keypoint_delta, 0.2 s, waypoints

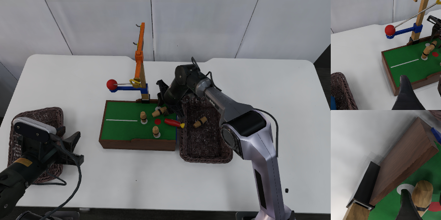R 1 779 431, -33 94 -2, 50 16 -85, 39. L -248 564 237, 27 53 80, 95 1 -32, 37. Camera 884, 1 88 48, 100 -1 0

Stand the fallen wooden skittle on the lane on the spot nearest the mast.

R497503497502500495498499505 L500500500504501498496501501
